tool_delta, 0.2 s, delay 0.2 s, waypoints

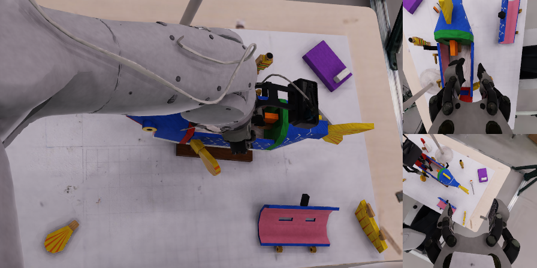R 564 543 205, -40 71 58, 83 0 56, 89. L 276 711 220, 50 86 0, -1 0 -100, 27. Camera 852, 26 92 28, 96 -27 0

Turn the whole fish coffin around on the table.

R500500500500500500501 L498501514499499501499
